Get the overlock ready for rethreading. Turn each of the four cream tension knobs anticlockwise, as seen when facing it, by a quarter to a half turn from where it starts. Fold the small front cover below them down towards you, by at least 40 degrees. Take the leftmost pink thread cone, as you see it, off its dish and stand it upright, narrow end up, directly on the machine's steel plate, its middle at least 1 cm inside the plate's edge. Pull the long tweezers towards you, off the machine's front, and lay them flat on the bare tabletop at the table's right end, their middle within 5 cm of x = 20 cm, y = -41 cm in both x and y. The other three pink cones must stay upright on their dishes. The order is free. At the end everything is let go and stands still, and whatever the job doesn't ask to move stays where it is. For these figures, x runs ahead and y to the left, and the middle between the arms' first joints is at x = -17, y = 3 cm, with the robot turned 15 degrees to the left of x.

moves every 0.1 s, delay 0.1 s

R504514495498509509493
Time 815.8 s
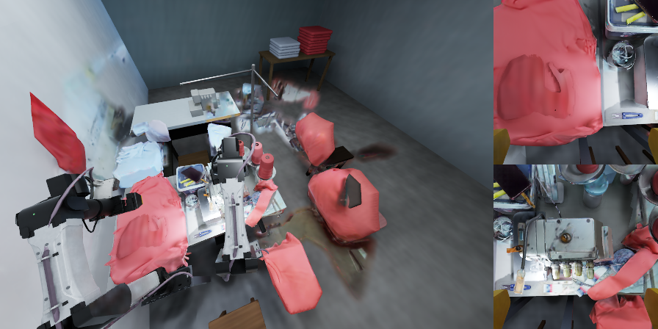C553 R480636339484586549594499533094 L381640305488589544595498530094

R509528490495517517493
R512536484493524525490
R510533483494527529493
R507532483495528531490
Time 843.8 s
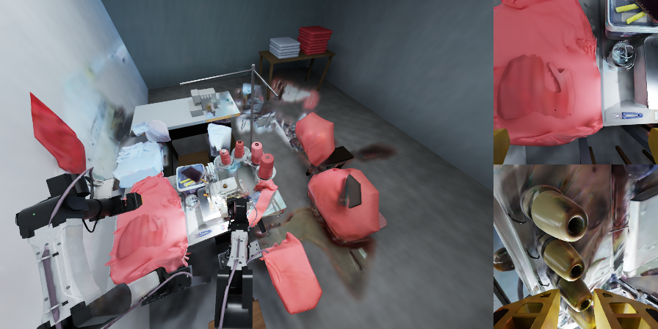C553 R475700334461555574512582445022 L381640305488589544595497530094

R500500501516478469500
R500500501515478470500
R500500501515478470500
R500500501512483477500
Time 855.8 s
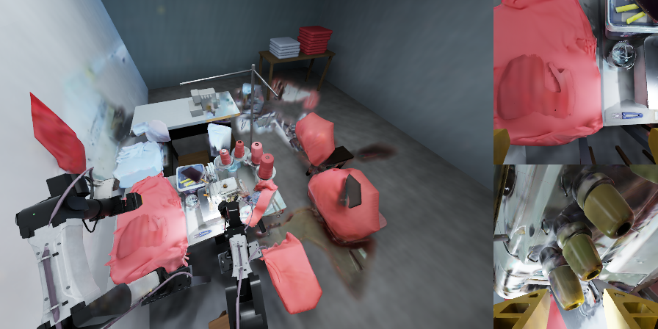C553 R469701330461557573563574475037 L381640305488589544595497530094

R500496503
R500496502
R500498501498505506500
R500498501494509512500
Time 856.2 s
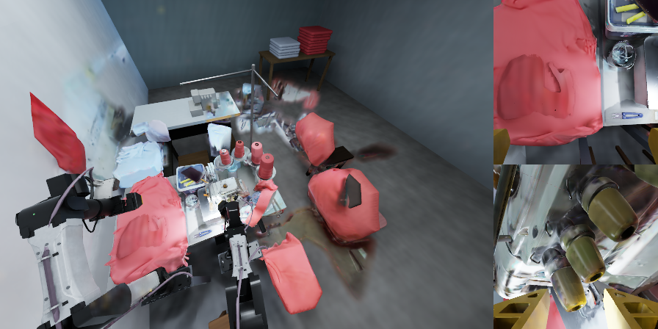C553 R469701331462556573563574476037 L381640305488589544595497530094

R500499501485521530500
R500498501478532545500
R499497501472540556500
R499498500469544561500
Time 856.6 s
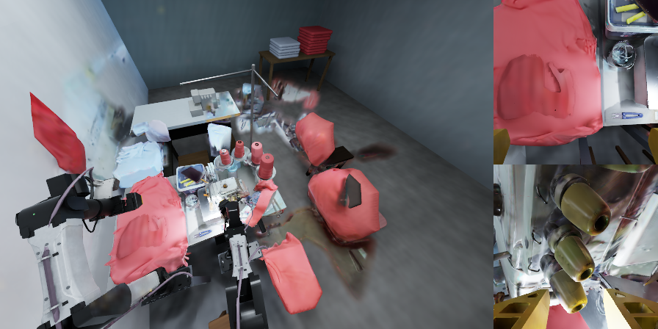C553 R469701331461556573537582456037 L381640305488589544595497530094

R500498500474537551500
R500499501480528539500
R500500500487517524495
R500499500493510515495
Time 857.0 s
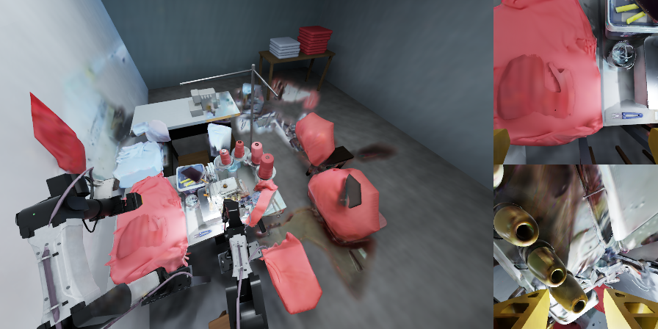C553 R469701331461556573482573435037 L381640305488589544595497530094

R500499500496506509494
R500499500498503505494
R500500500498502504494
R500500500499502503494
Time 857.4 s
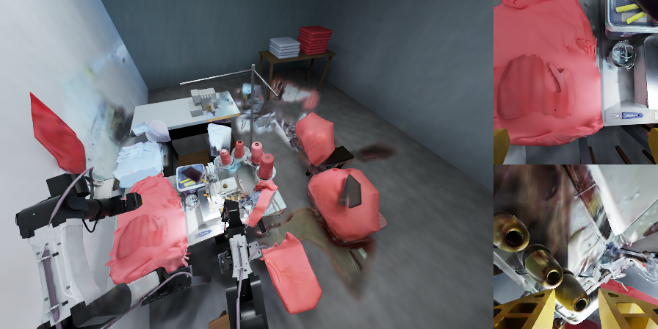C553 R469701331461555574473570433028 L381640305488589544595497530094

R499500500499501502494
R500501499499501501494
R500502499499500501494
R500502499499500500495
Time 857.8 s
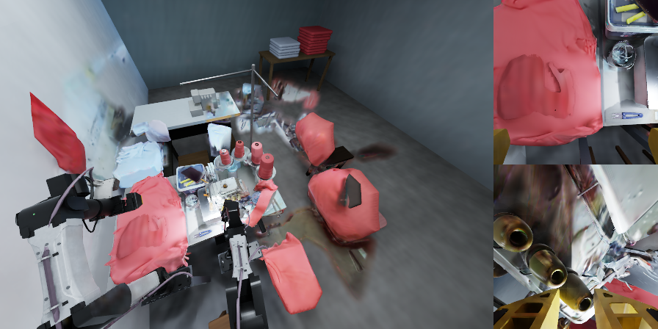C553 R469700331461555574471569434023 L381640305488589544595497530094

R499502499499499500495
R499502499503494492507
R499502499507488485500
R500501499511483478500
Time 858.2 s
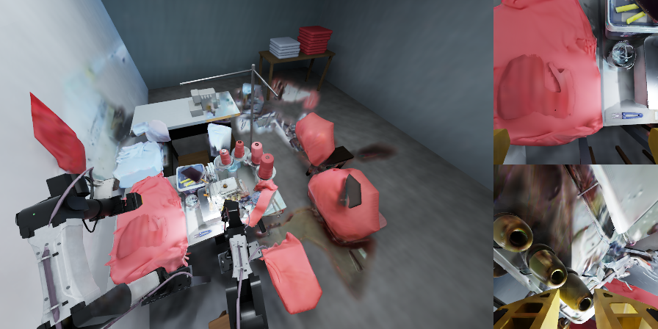C553 R469700331461555574472570434023 L381640305488589544595497530094

R500502499513480473500
R499502499514478471500
R500502499515478470500
R500502499515478469500
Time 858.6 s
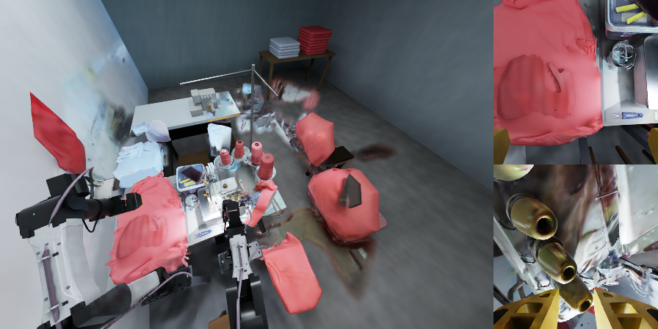C553 R469700331461555574499580440023 L381640305488589544595497531094

R500502499515478469500
R501502499515478469500
R501501500515478469500
R501501500515478469500
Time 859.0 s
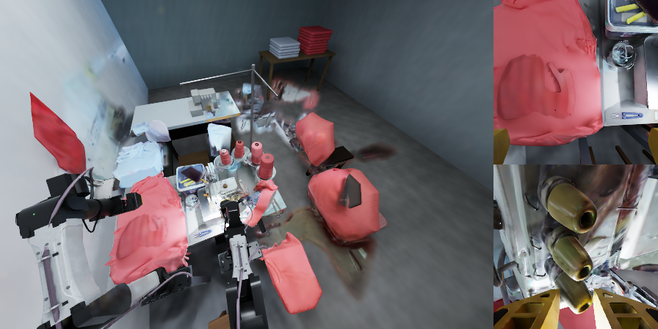C553 R469700331461555574532583455022 L381640305488589544595497531094

R501501500515478469500
R501501500511484477500
R501500501507490485507
R501500501504495491517
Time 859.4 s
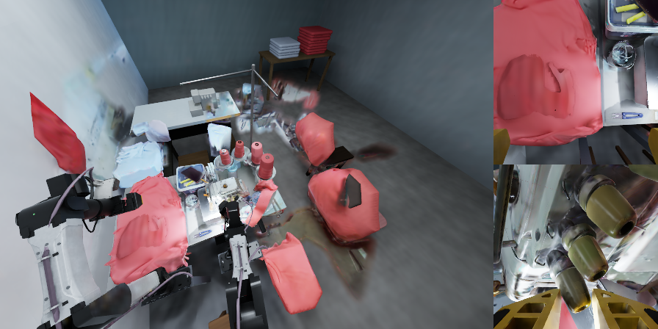C553 R469700331461555574558577473021 L381640305488589544595497531094

R501500501502497494518
R501499501502498496510
R501498502502499497500
R501498502502499498500
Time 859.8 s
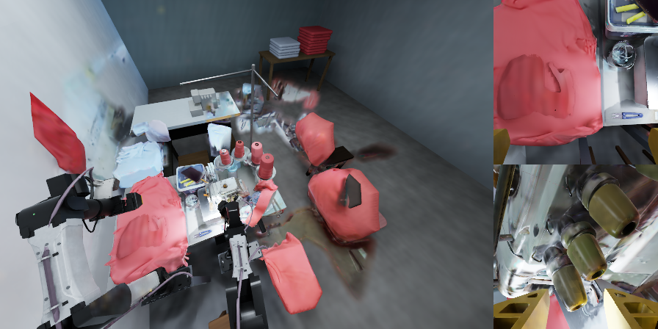C553 R469701330461556573562575476037 L381640305488589544595497531094

R501498502
R503498496498505505500
R504498492495508511500
R503496493496509512500
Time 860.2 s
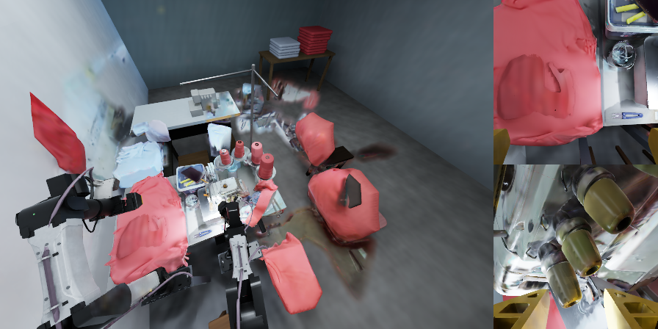C553 R469701329461557572563574475037 L381640305488589544595497531094

R504497493496509512500
R504502491494508510500
R504502491495508510500
R504502491495507510500
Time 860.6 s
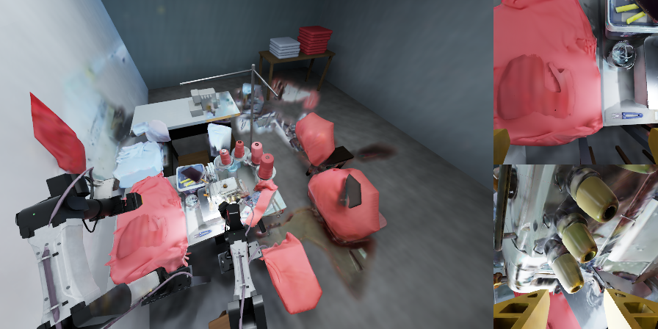C553 R470699327461556573554578469037 L381640305488589544595497531094

R505502491495507510500
R504503491495507510500
R501503494497505508500
R500504496497503506500
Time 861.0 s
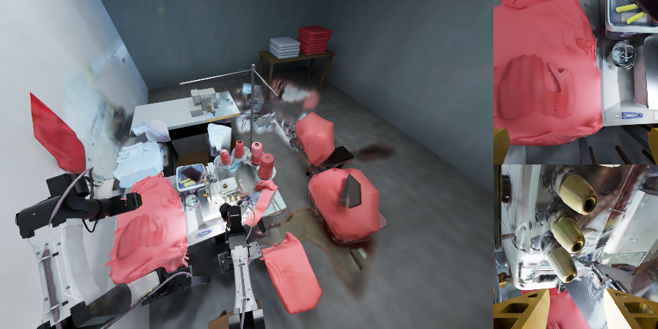C553 R471698325462555574547581464037 L381640305488589544595497531094

R500506497497502504500
R500507497497502503500
R501507497497502503500
R501507497497502503500
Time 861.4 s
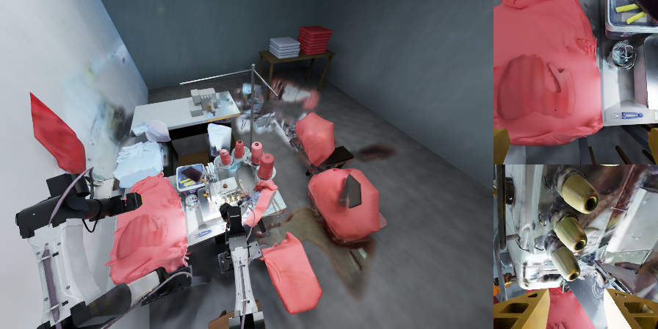C553 R471698325462555574545581463037 L381640305488589544595497531094

R500505497498501502500
R500503498
hold
R515502503496502502495
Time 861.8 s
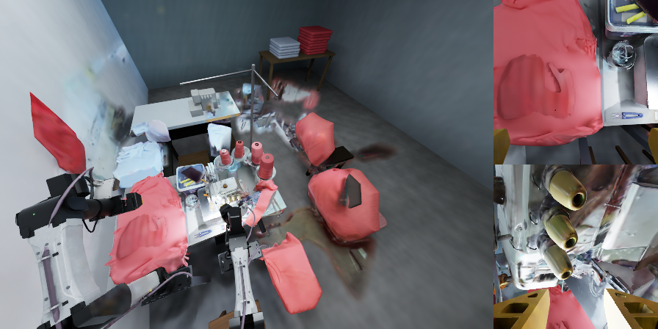C553 R471699324461555574543582461037 L381640305488589544595497531094

R530502507493504502495
R536501508491502502500
R518490508498495501500
R517483513502493501495
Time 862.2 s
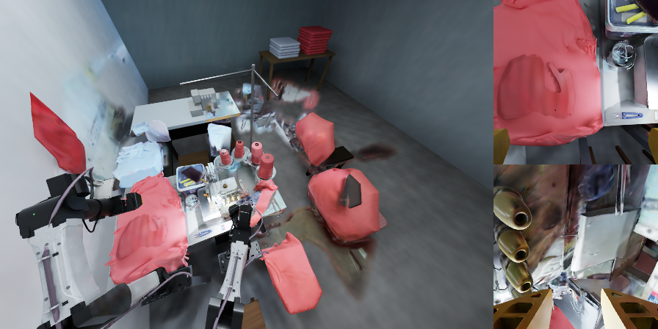C553 R483705324468565570533576444033 L381640305488589544595497531094

R524484515501494500495
R534487517498497500494
R523487515501494499500
R523491518502493497500
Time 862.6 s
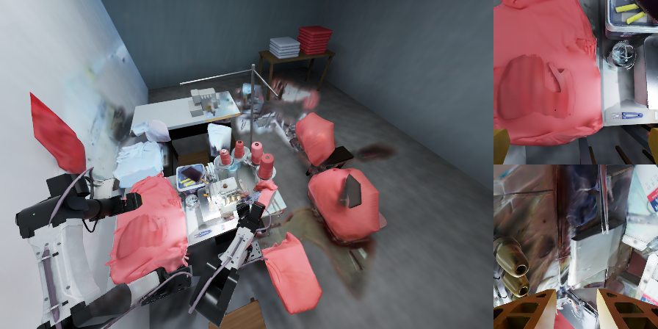C553 R492705326467569565528573437027 L381640305488589544595497531094

R528496521500493497500
R536499525497494497500
R536505527496493496500
R535508530496492495500
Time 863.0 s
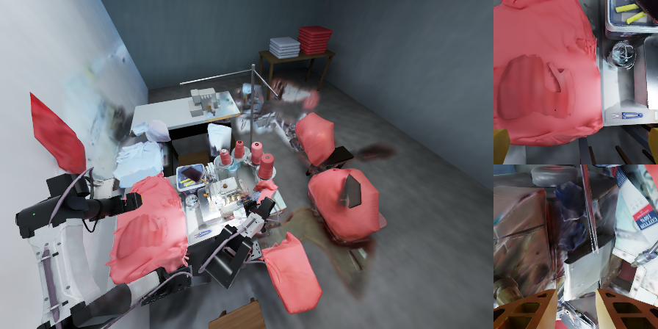C553 R501707330464573558527568431026 L381640305488589544595497531094

R535512530495491495500
R526508522497493495500
R526508521498494494500
R525509521497494494500
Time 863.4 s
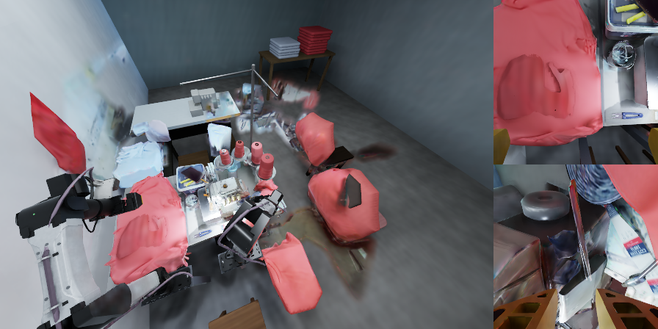C553 R509712337460577550530562428026 L381640305488589544595497531094

R526512522496495495500
R524511519497495495500
R519507515498496495500
R513506514500496495500
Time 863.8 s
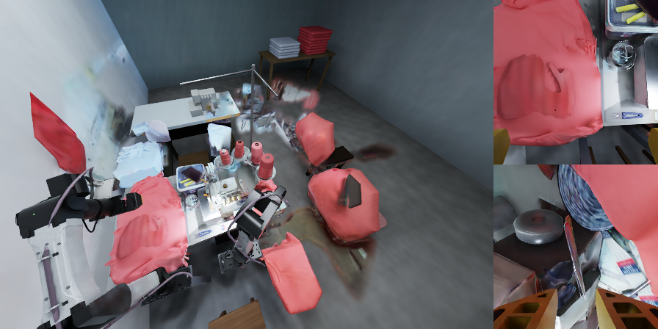C553 R515716342460580544533558425026 L381640305488589544595497531094

R507506514501497496500
R503506513501497497500
R503505515501498497500
R502504516501498497500
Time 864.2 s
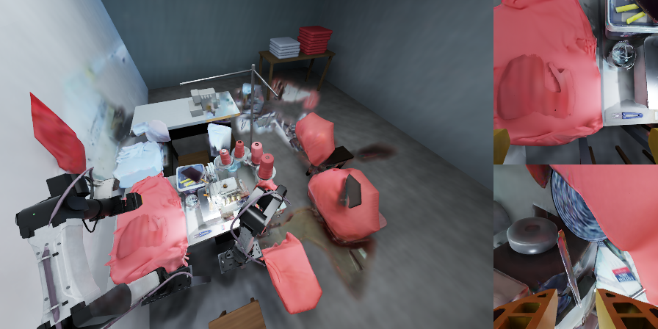C553 R516718343460581542534556425026 L381640305488589544595497531094

R501504517501498497500
R500504516501498497500
R501503514502498497500
R502501512502498498500
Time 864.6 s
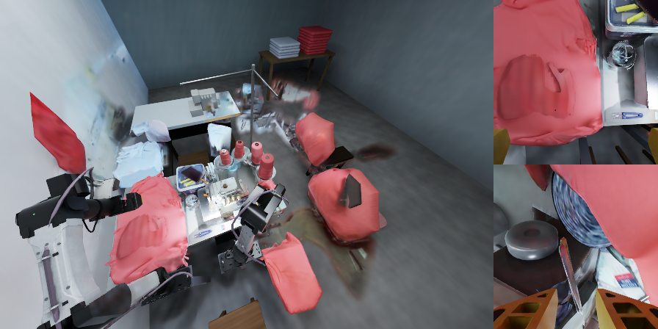C553 R515720345460582542535556425026 L381640305488589544595497531094

R503500510
R502500510
R503499510501498498500
R503499510501498498500
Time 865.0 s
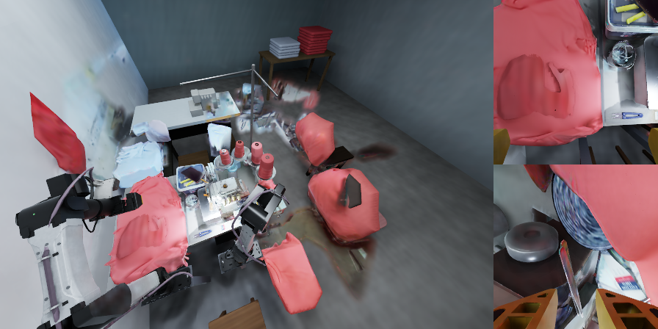C553 R516720346460581542535556425026 L381640305488589544595497531094

R502499508
R500500504
hold
hold
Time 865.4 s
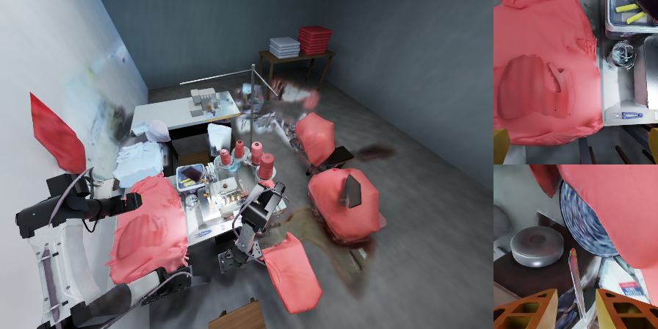C553 R516720348461582542537556426026 L381640305488589544595497531094

hold
R497506504
R495512507
R494513506
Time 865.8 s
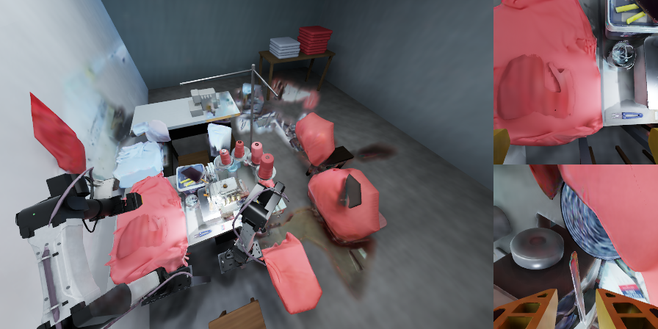C553 R516721349461582543538556426026 L381640305488589544595497531094

R494512504
R495509504
R495509502
R496508500
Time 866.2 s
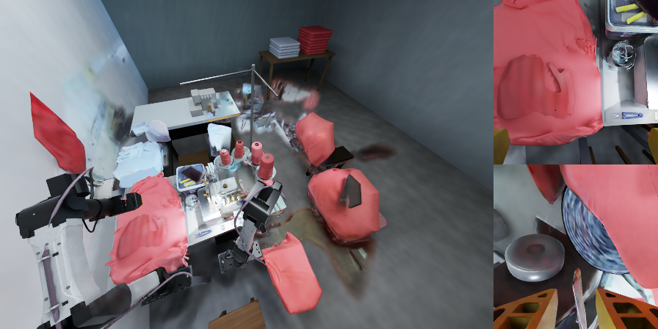C553 R514725351461582543539556427026 L381640305488589544595497531094

R496507500
R495508501
R495509501
R495508499
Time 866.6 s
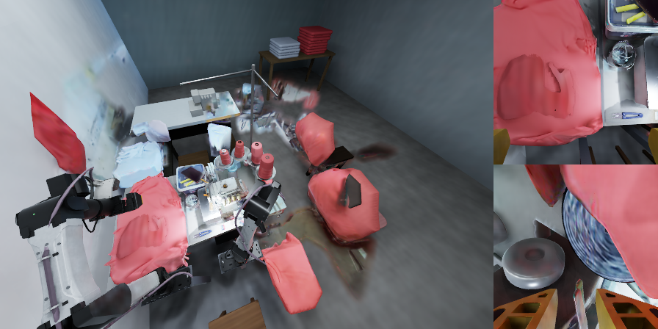C553 R513727353461582543538556427026 L381640305488589544595497531094

R497506498499501501495
R498503497499501501495
R498502497499501501492
R498502496499501501492
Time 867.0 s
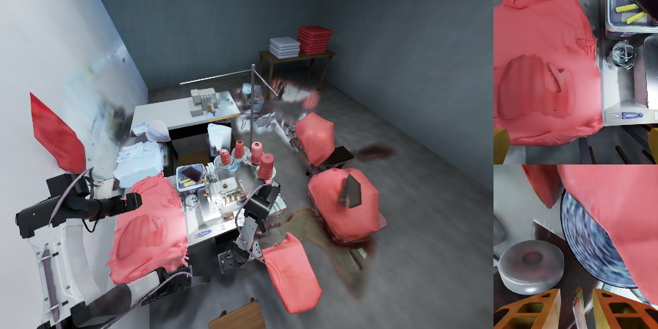C553 R513728353461582543538556427020 L381640305488589544595497531094

R498502496499501501492
R498502496499501500493
R497502496499501500495
R497501497500500501495
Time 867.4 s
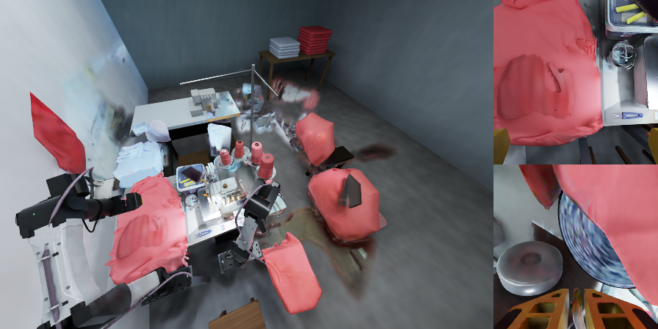C553 R513728353462582543538556426009 L381640305488589544595497531094

R497501498500500501495
R497501498500500501495
R497500498500500501495
R497501497499500501495
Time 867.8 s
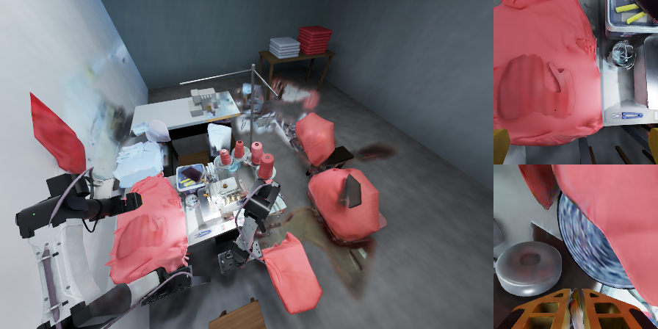C553 R513728353462582543538556426007 L381640305488589544595497531094

R497501498499500501506
R497501498
R497500498
R497500498
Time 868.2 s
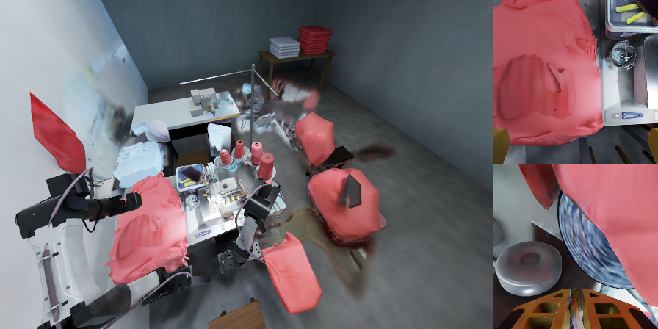C553 R513728353462582543539556427007 L381640305488589544595497531094

R497501498
R497500498
R497501498
R497501498
R497501498
R497500498
R497500498
R497500498
R497500498
R499499491
R502497483
R504496477
R505494474
R509489478500497500500
R518482487502495497500
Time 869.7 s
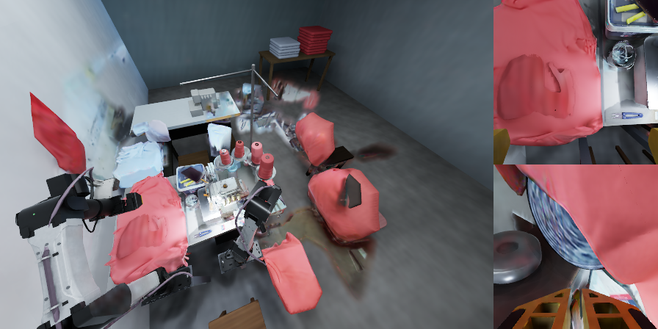C553 R513729345461584538536552423006 L381640305488589544595497531094

R531476498500490493500
R543471508497486489500
R543475516501487487500
R545486516499485486500
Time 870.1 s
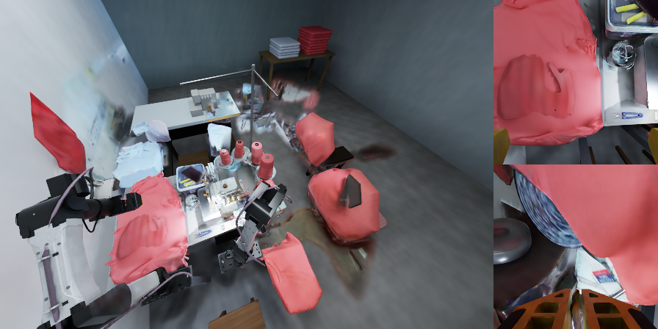C553 R519723343459586529542546422006 L381640305488589544595497531094

R542495509491484488500
R547502514489482486500
R551506521490481484500
R549511522489480484500
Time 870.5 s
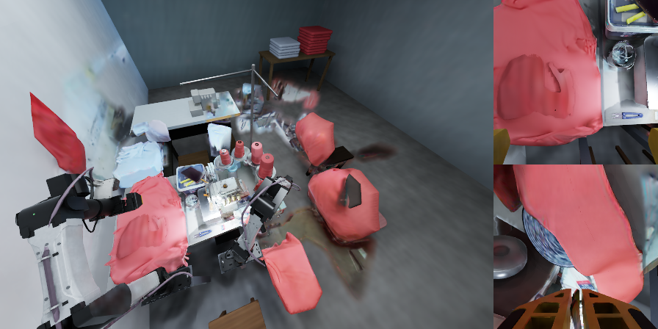C553 R530721347463592514557534425006 L381640305488589544595497531094

R547514521487479485500
R532510515491484489500
R532510516492484488500
R535509517489483489500
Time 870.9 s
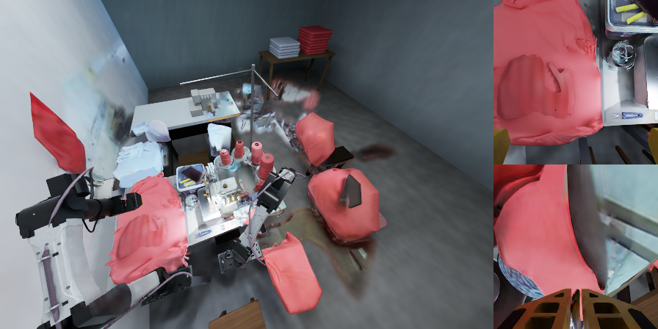C553 R542726354472596496571518432006 L381640305488589544595497531094

R530507516492486490500
R531511515492485490500
R533511514490485490500
R532520516492486490500
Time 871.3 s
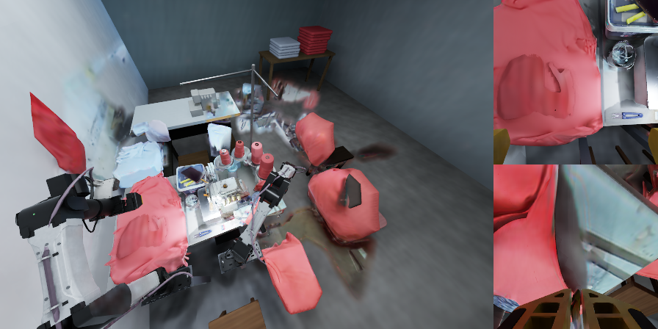C553 R549729359480596483580506440006 L381640305488589544595497531094

R524526510493488491500
R516520503495491494500
R512516501497493496500
R509512501499495497500
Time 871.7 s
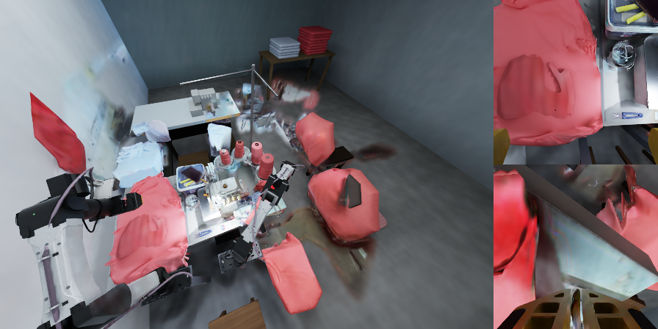C553 R555737362488596475585497448006 L381640305488589544595497531094

R507511500499496498500
R506512500500497498500
R506511501500497498500
R505508500500497499500
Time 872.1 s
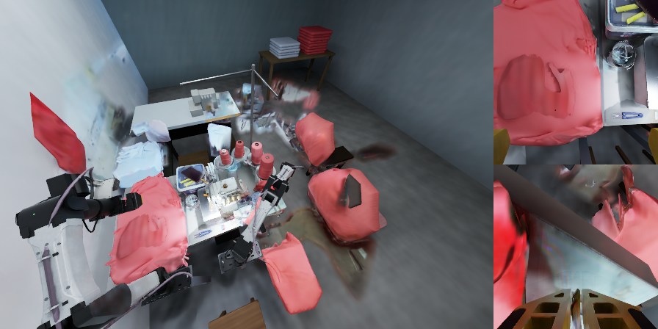C553 R556741362489596474586496449006 L381640305488589544595497531094

R503509498499497500500
R503511498
R504511499
R504509499
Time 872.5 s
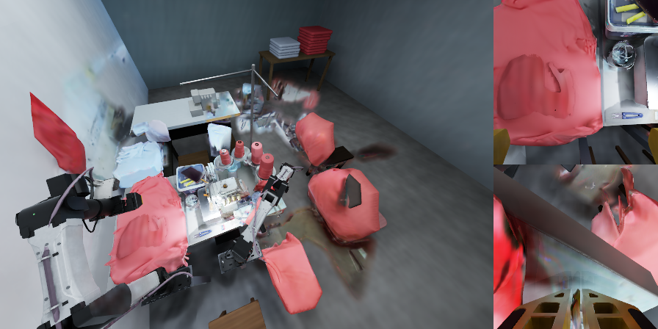C553 R556743362489596474586496449006 L381640305488589544595497531094

R503507498
R504504500
R504502500
R504502500
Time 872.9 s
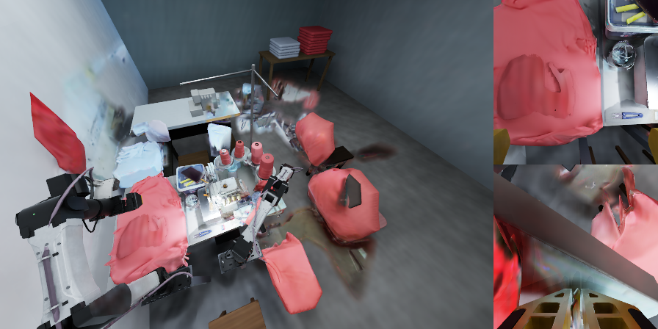C553 R556744362489596474586496449006 L381640305488589544595497531094

R504501499
R504501499
R504501500
R503501500
